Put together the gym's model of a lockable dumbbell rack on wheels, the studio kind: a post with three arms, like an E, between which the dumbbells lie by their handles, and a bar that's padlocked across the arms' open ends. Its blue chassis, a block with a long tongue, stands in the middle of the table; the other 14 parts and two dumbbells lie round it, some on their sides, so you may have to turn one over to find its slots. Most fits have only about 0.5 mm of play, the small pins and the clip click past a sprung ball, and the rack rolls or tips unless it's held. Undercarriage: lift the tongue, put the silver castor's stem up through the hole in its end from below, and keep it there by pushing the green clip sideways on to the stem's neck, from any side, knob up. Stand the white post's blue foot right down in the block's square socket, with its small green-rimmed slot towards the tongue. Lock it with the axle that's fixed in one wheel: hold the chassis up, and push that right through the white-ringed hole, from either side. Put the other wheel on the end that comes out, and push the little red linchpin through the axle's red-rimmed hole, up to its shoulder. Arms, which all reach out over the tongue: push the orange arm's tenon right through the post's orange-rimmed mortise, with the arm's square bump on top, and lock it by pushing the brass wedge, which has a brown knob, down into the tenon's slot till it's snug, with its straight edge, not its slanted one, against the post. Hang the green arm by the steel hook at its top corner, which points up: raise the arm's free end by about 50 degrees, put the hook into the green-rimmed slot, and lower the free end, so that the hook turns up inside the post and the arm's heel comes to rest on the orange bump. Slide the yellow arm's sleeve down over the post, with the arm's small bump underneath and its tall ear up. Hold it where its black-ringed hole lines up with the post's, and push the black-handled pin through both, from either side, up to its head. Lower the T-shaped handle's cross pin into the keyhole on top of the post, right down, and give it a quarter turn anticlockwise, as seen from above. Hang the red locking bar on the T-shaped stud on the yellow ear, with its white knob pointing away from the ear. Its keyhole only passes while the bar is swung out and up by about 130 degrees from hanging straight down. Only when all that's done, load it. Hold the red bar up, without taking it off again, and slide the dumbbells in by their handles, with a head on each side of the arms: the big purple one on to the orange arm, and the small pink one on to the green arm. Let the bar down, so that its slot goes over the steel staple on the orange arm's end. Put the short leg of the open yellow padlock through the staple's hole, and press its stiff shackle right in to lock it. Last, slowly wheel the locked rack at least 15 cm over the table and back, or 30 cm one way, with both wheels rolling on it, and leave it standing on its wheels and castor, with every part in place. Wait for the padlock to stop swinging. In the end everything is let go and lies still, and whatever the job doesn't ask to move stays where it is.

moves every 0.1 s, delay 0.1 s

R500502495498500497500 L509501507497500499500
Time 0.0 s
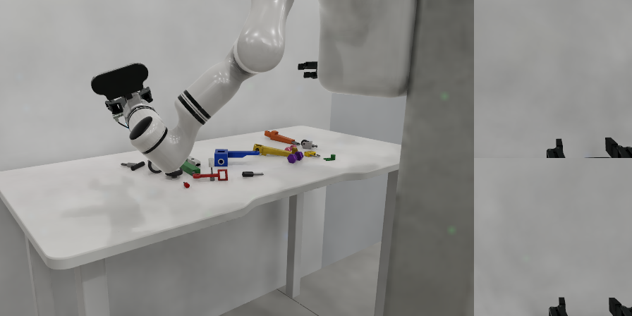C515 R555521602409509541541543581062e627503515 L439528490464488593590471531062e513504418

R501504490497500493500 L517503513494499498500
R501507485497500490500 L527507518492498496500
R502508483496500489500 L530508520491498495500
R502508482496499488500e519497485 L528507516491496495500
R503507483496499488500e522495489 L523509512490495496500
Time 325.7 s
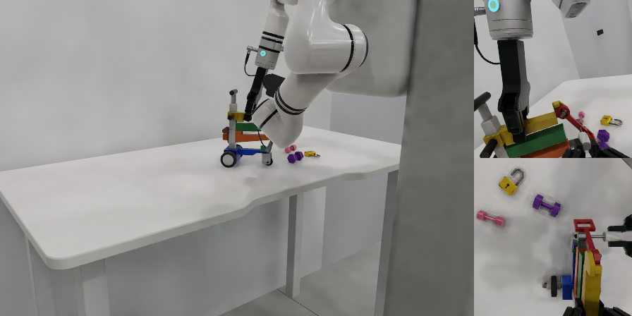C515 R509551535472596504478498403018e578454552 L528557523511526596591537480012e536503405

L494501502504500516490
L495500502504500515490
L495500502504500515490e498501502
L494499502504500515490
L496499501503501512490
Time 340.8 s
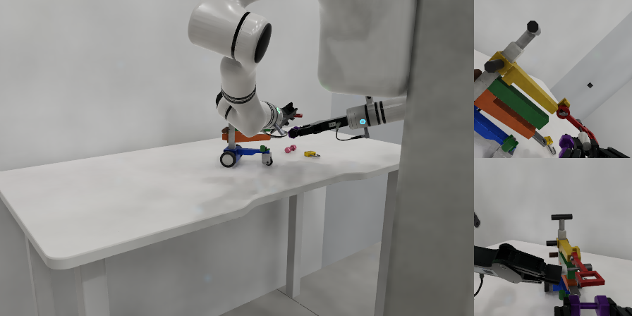C515 R538558529409527530532503595050e649495493 L535547521540519590566426486012e502498404

R484498501503494505490 L501497501499500494490
R490499500502496503490 L501497501499500496490
R492499500501497503490 L501497500500500497490
R492500501501498503490 L500498500500500497490
R491500501501498503490 L500498500499500497490
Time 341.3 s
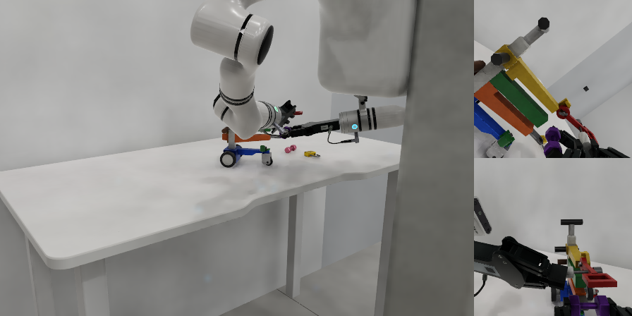C515 R533558529405521524525502597050e643499501 L536546520542517589560421487012e502498405

R491499502501497503490 L501498501499500497490
R492499503502497502490 L500498501500501497490
R493499502
R496499501 L500498501e504502500
Re498501505 L500498501e505502499
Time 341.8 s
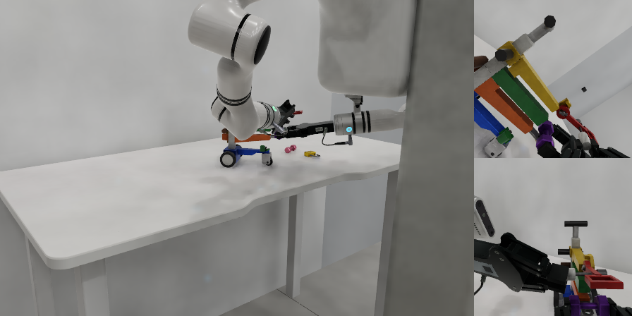C515 R530558530404518521522501598050e640500504 L535546521543516589557419487012e502498406

hold
hold
hold
hold
hold
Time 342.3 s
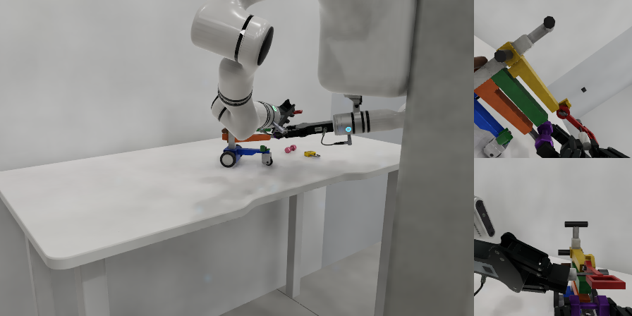C515 R529558530404518521522501598050e640500505 L536546521543516589557419487012e503499406

hold
hold
hold
hold
R497500501
R494500502
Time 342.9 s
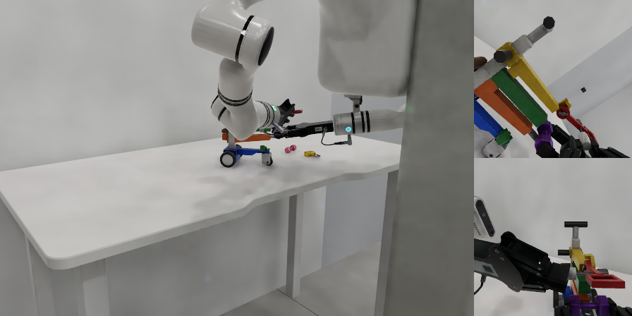C515 R529558530404517521522500598050e639500505 L536546521543516589557419487012e503499406

R492500502500501500490
R494500502
R494500502
R493501502
R494500501
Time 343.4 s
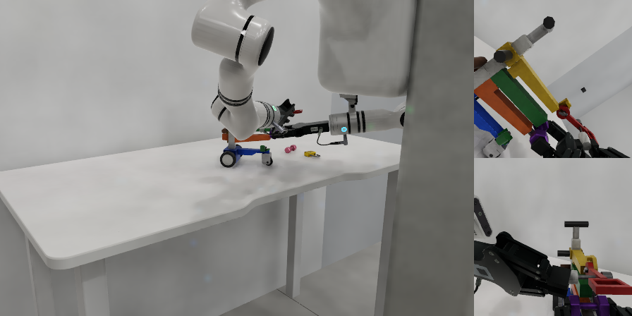C515 R527558531404518522522500597050e638501506 L536546521543516589557419487012e503499406

R497500501
hold
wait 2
R498500501
R496500502
R493500502
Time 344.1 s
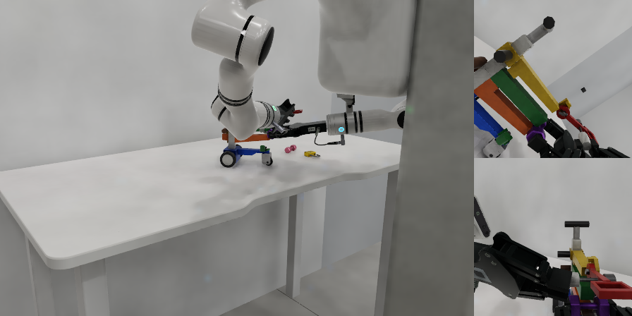C515 R525558531404518522522500597050e636502506 L536546521543516589557419487012e503499406

R492500502
R493500502
R493501502
R493501502
R493500501
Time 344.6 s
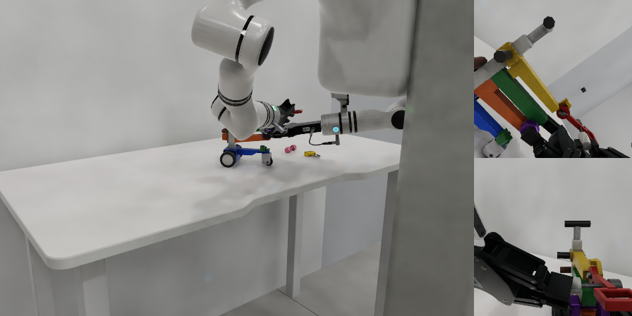C515 R522559532404518522522500597050e634502506 L536546521543516589557419487012e503499406

R496500501
hold
hold
hold
hold
R500500500500500500514
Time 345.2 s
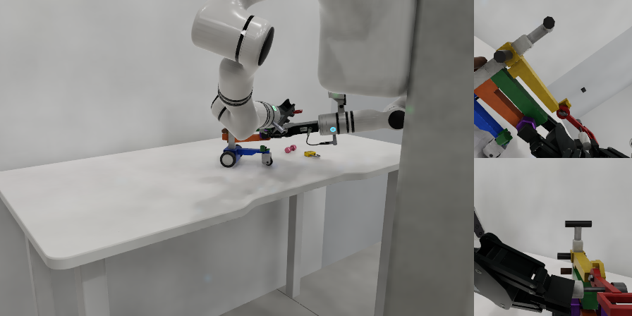C515 R520559532404517522522500597050e633503507 L536546521543516589557419487012e503499406

R500500500500500500513
R500500500500500500512
hold
hold
hold
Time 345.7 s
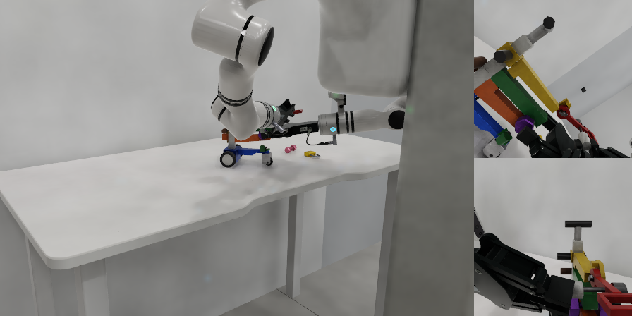C515 R520559532404517522523500597061e633503507 L536546521543516589557419487012e503499406

hold
hold
hold
R506499499
R512498497
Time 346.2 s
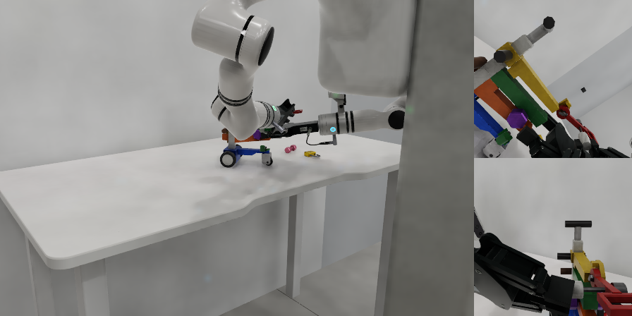C515 R521558532404517522523500597061e633503507 L536546521543516589557419487012e503499406

R514498496
R512498496
R509498497
R508498497
R508498497
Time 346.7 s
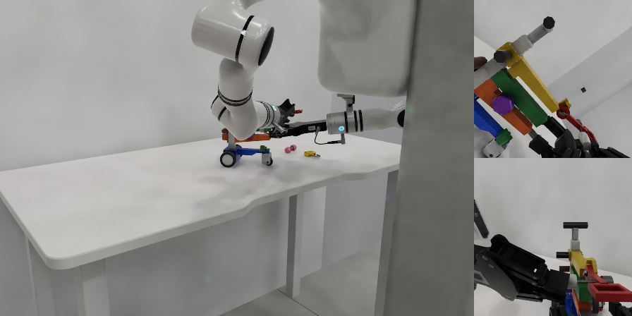C515 R526558531404518522523500597061e638501506 L536546521543516589557419487012e503499406

R508498497
R508499497
R505499497
R502499498
R500499498
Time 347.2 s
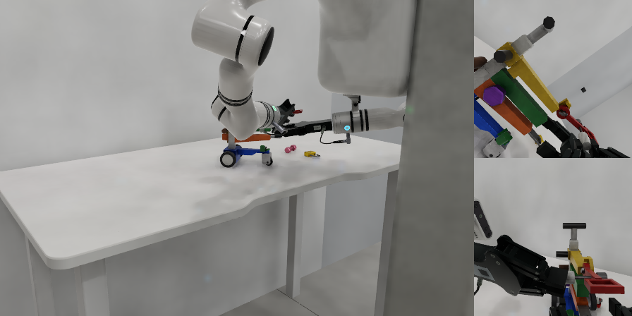C515 R529557531404517522523500597061e640500505 L536546521543516589557419487012e503499406

hold
hold
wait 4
R508502504497502499472
R515503509494504498472
R524506515491507496482
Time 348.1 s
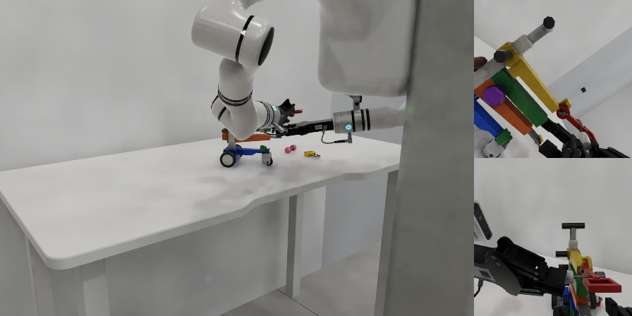C515 R531557531405519523524503597045e642499505 L536546521543516589557419487012e503499406

R530507518489510496500
R524506514492508497500
R523505514492508497500
R527505517490510497500
R524505515492508497500
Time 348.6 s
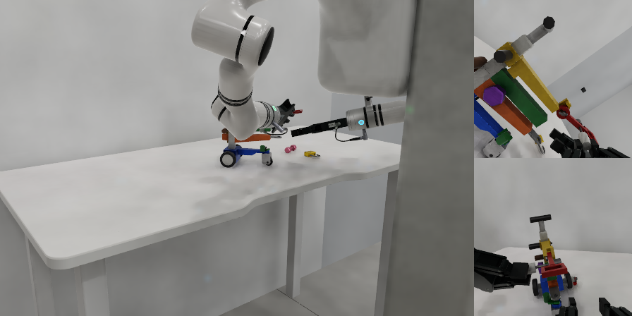C515 R543560538410529532538517591035e650495502 L536546521543516589557419487012e503499406

R524505515492508497500
R528505518490510497500
R525506515492509498500
R524506514493509498500
R528506517491511498500
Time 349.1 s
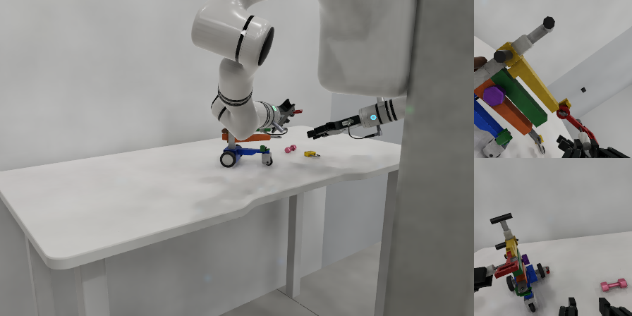C515 R556563546417539540552528581035e656490500 L536546521543516589557419487012e503499406

R524505515493509498500
R524505514493509498500
R527505516491511499500
R524504514493510499500
R523504514493510498500
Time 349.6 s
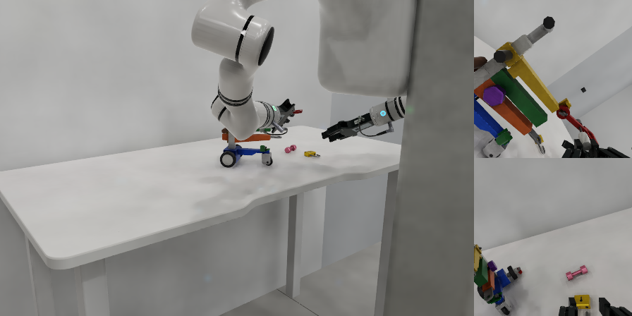C515 R569566553426548548566537565035e660486497 L536546521543516589557419487012e503499406

R527506517491513498500
R522505514494510499500
R509503509492509498500
R501503510489511496500
R489500508487513496500
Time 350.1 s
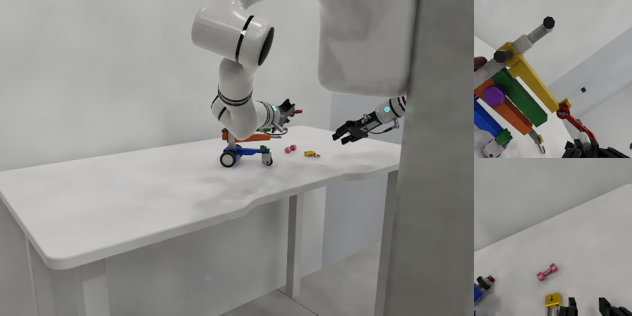C515 R577569560440560553580541544035e656486489 L536546521543516589557419487012e503499406

R482501504486513496500
R477499503487513496500
R478500504488513494500
R477499505488513494500e459523511
R476499505489512494500e481520539
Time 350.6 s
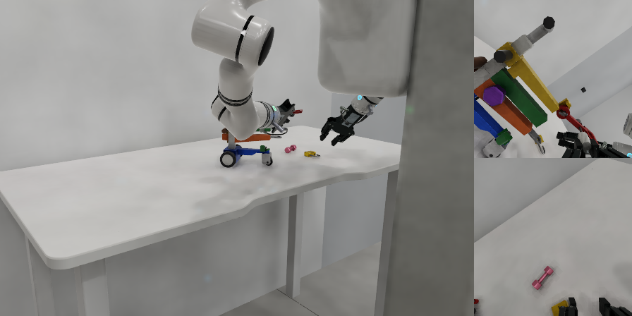C515 R568571561459578548591541511035e633498479 L536546521543516589557419487012e503499406

R474497506491510492500
R474497505491510492500
R472497504491511493500e468512560
R473498505492511493500
R474497506493511492500
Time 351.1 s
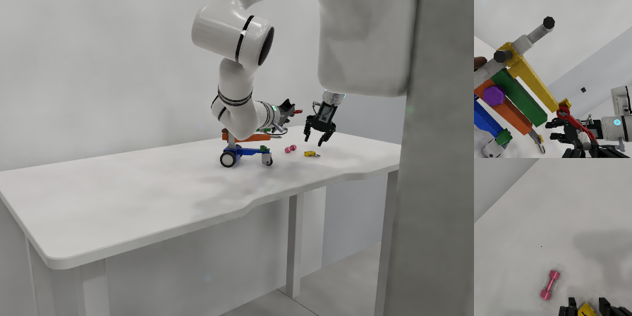C515 R559572562479589540595529486035e621505500 L536546521543516589557419487012e503499406

R473498503492512492500e450492549
R472498503492512492500
R475497505494511493500
R481497501496507496500
R485498500497505496500e475484521
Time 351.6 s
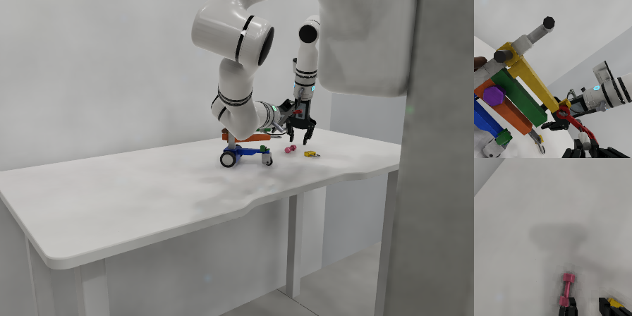C515 R548572565499595531591513462035e598501520 L536546521543516589557419487012e503499406

R488500499496507496500e475481522
R488497503498505496500
R489498502498505496500
R491499500498504497500
R490498500498504498500e485483514
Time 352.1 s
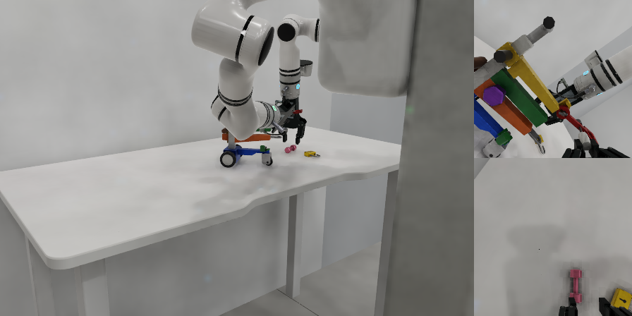C515 R543572565510596525587504451035e585492528 L536546521543516589557419487012e503499406

R491499500498504498500e484481515
R491498503499503497500
R494499501
R496498500
hold
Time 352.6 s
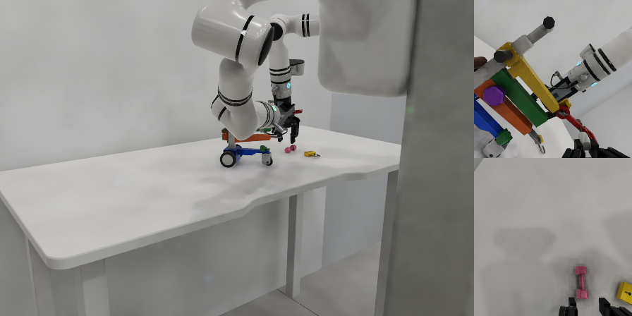C515 R540572565514596523585500447035e578486531 L536546521543516589557419487012e503499406

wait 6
R501507501
R502513502
R503515501
R503510500
R502508501
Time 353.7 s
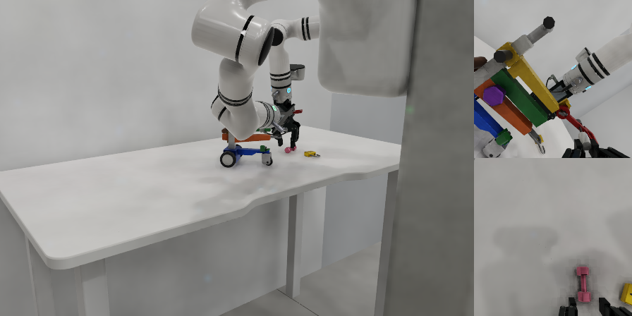C515 R541576566514597522584500446035e578486531 L536546521543516589557419487012e503499406

R502508501e500496505
R502508501e499495506
R502507504
R501506503
R501505501
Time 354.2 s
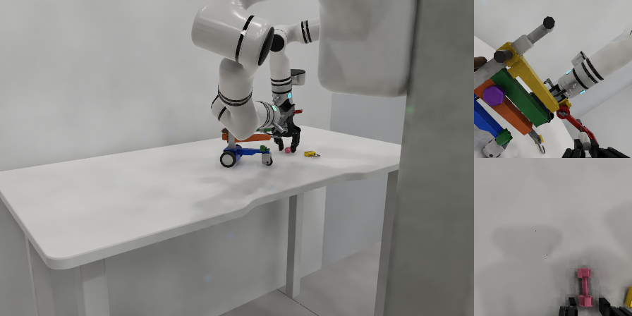C515 R541580567514596522584500446035e578485532 L536546521543516589557419487012e503499406

R500505500
R501504499
R500502499
R500501499500500500466
R500501499500500500466
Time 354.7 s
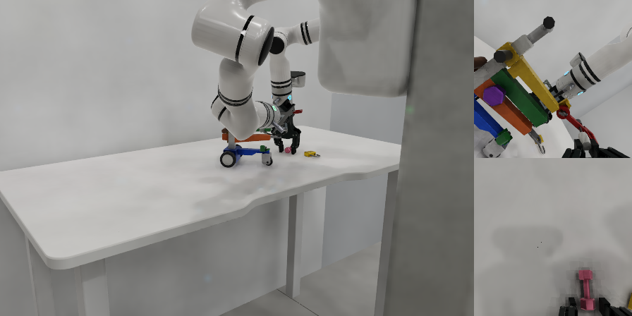C515 R542581567514596522584500446029e578485532 L536546521543516589557419487012e503499406

R500501499499500500478
R500501499499500500482
R500501499500500500482
R500501499500500500482
hold
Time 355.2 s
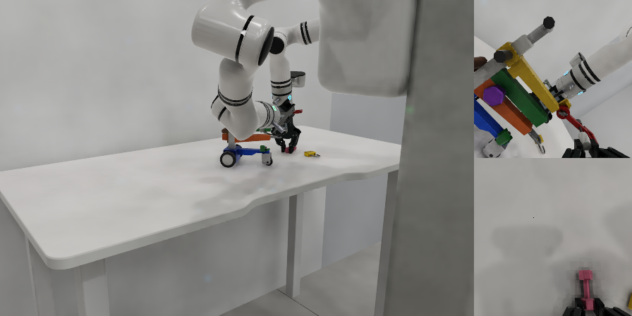C515 R541581567514596522584500446018e578485532 L536546521543516589557419487012e503499406

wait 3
R500498499
R500495499
R501485500500501500490
R502476502500502501490
R504477503500507505490
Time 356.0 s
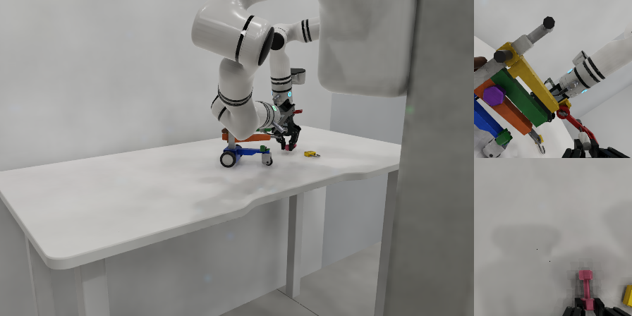C515 R541577566514597521584500446019e580485533 L536546521543516589557419487012e503499406

R506481502500512507490
R510484502500514508490e527506513
R509485502499515510490e529506513
R511486503498515509490
R510486502498516509490
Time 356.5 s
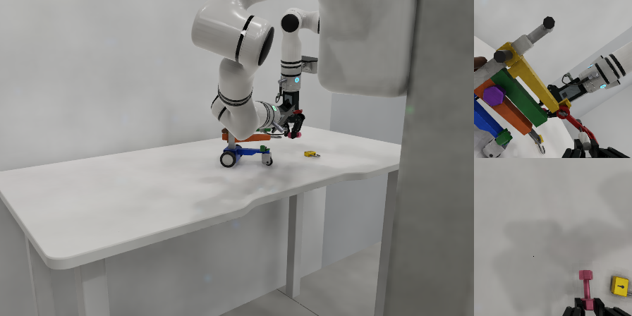C515 R544567566502599517566511426019e592489537 L536546521543516589557419487012e503499406

R508486501498516510490
R509486501497516509490
R510486501496516509490
R509486501496516509490
R510486501496517509490
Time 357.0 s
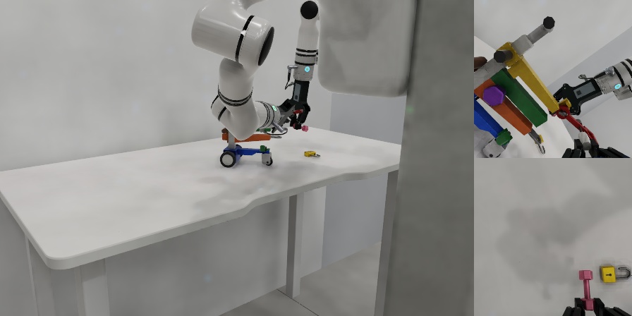C515 R547560565489599512540515410019e602493537 L536546521543516589557419487012e503499406

R509486501495517508490
R509486501494516508490e517502501
R508485501494516508490e517502501
R509485502494516508490
R509486501494515508490
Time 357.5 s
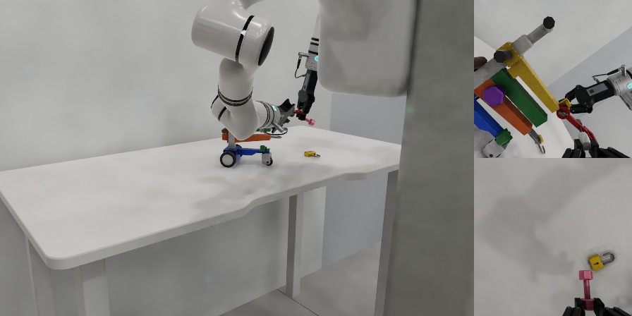C515 R550554565478597507512509401019e609495536 L536546521543516589557419487012e503499406

R509486501493515507490
R509486501493516507490
R506488500493516508490
R505490497492515508490
R499495493492514510490e514506488
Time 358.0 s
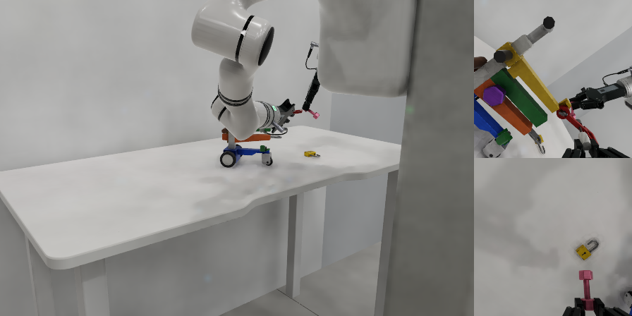C515 R553547564465594502484496401019e614497533 L536546521543516589557419487012e503499406

R494500491493514511490e516509482
R493503489493513511490
R493502488493513511490
R493502489492513511490
R492503489491512511490e513507477
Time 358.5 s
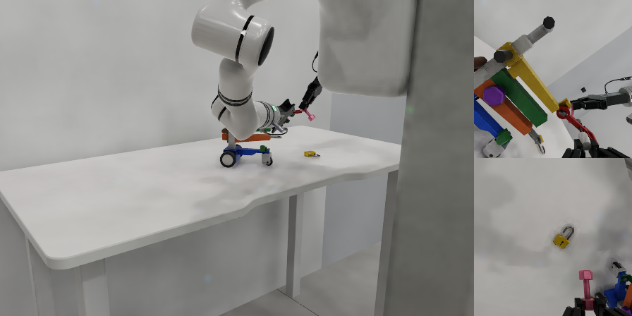C515 R550547559447585500463478410019e619501523 L536546521543516589557419487012e503499406

R492503489491512511490e515505478
R493503489491512510490
R493503488489512510490
R492502489489511511490e510502478
R492503489489511511490e514501480
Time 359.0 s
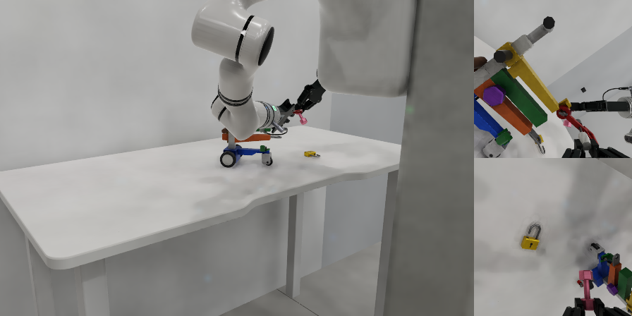C515 R544547554431573499452454425019e623505510 L536546521543516589557419487012e503499406

R494504488488510511490
R493504488487510511490
R493503489487509510490
R492503489487508510490e509498486
R492503489487508511490e512497488
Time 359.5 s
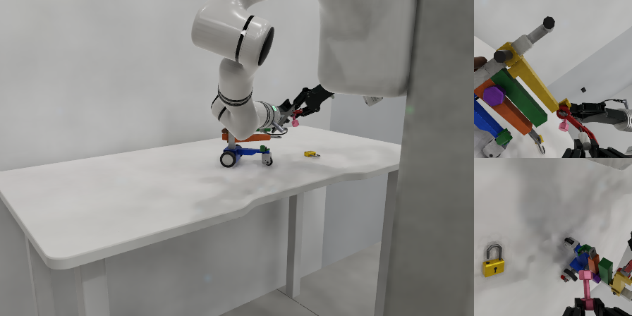C515 R540548548418557498453430446019e625505500 L536546521543516589557419487012e503499406

R494505488486508510490
R493504488486508510490
R491502488486507511490e504499494
R492503489485506511490e508498499
R494505489485504510490
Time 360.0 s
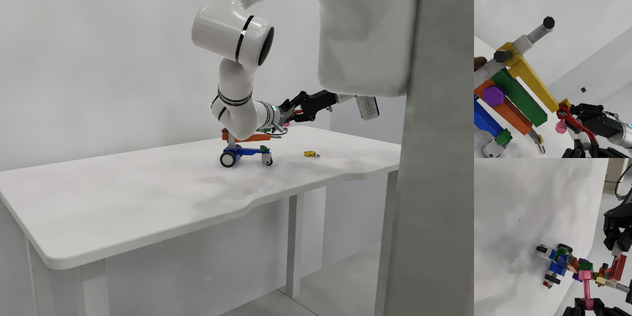C515 R535549542408539498464411472019e627505495 L536546521543516589557419487012e503499406

R494503489486504509490
R494500492491502506490
R495500493493501505490e508499506
R495500494493501506490e510498508
R497503493492501505490
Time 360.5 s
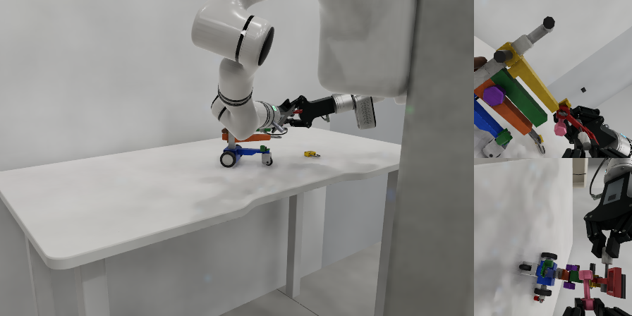C515 R532550538403524497476403493019e628504497 L536546521543516589557419487012e503499406

R497502494493501504490
R495500493493501505490
R495500494493501505490e503499509
R496500496496500503490e506499509
R500502498
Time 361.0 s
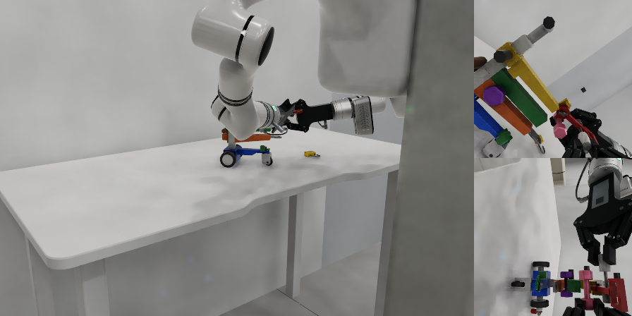C515 R530551535401517498483401505019e628504499 L536546521543516589557419487012e503499406

hold
hold
hold
R497500499
R494500500
R493500501500499500490
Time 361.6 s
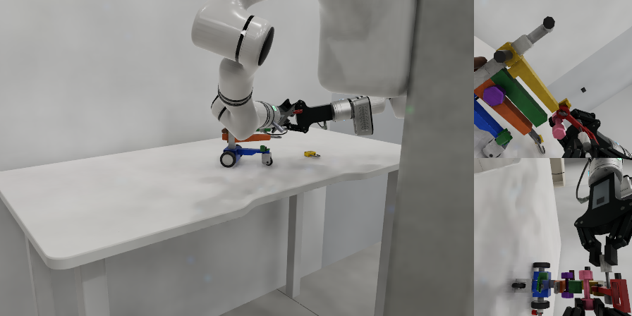C515 R530551535401517497483401504019e629504500 L536546521543516589557419487012e503499406

R493500500e504499511
R493500501e506498511
R497501500
hold
hold
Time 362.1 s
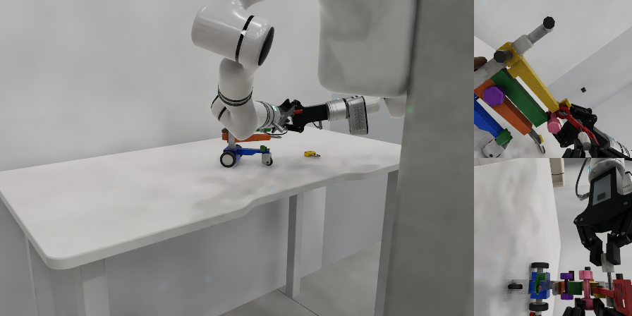C515 R527551536401517496483402504019e630504503 L536546521543516589557419487012e503499406

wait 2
R496500501
R491500502
R488501502
R487501502
R487500503e499499512
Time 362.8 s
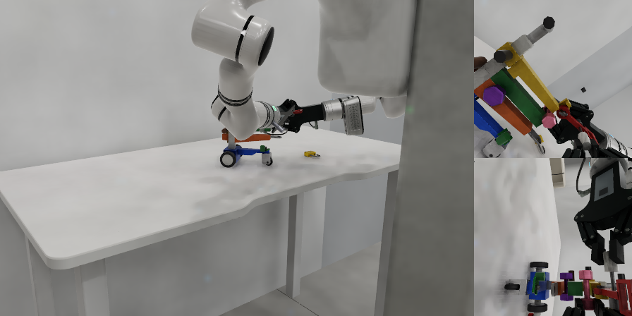C515 R524551537401517496483401504019e628504505 L536546521543516589557419487012e503499406

R487500503e500499513
R488502502
R488501502
R487500502
R487500503
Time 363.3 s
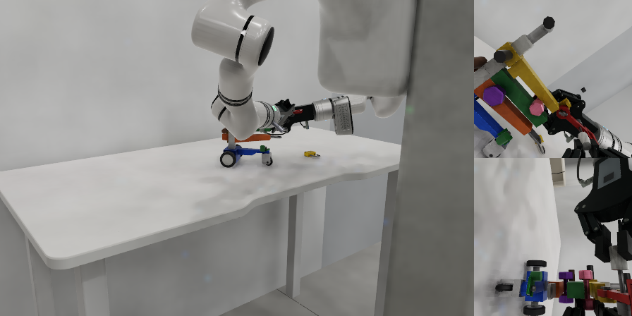C515 R517551538402517496483402504019e626504509 L536546521543516589557419487012e503499406

R492500502e499499510
R493499502e500498510
R494502501
R492501501
R492500501
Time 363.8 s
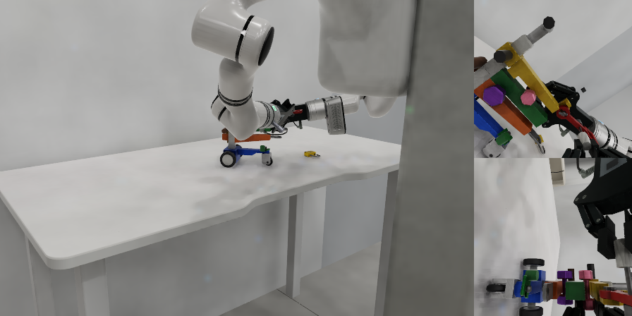C515 R513551539401517496483402504019e624504512 L536546521543516589557419487012e503499406

R492499502
R492500502
R494500501e499498509
R497500501e501498508
hold
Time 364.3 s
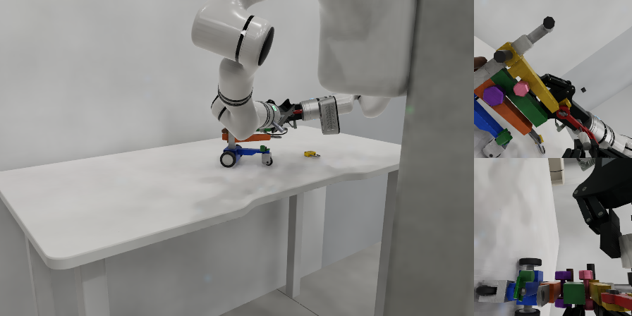C515 R510551540401516496484401504019e622504514 L536546521543516589557419487012e503499406

hold
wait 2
R500500500500500500514
R500500500500500500514
R500500500500500500512
hold
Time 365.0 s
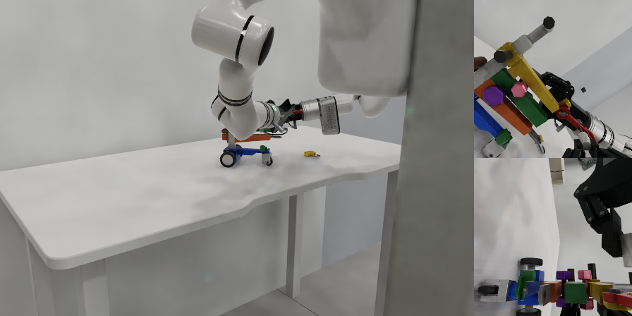C515 R510551540401517496483402504030e622504515 L536546521543516589557419487012e503499406

hold
hold
hold
hold
hold
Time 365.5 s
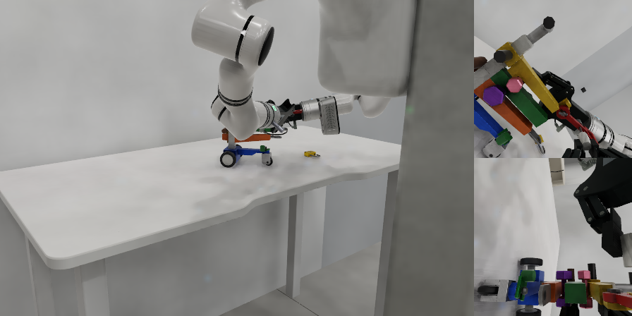C515 R510551540401517496483402504031e623504515 L536546521543516589557419487012e503499406

R506499500
R512498500
R510499500
R508499500
R509498499
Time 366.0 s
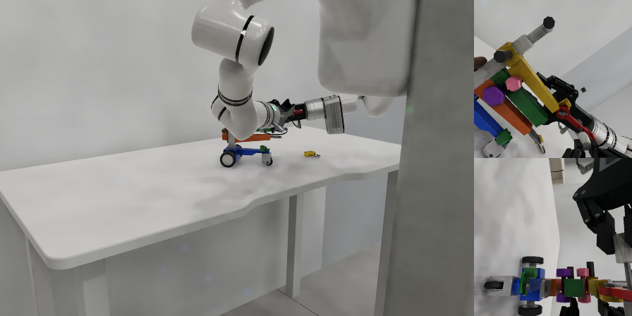C515 R513551540401516497483401504031e626503515 L536546521543516589557419487012e503499406

R510499500
R508499499e510497505
R507499499e510496505
R508500500
R508499501
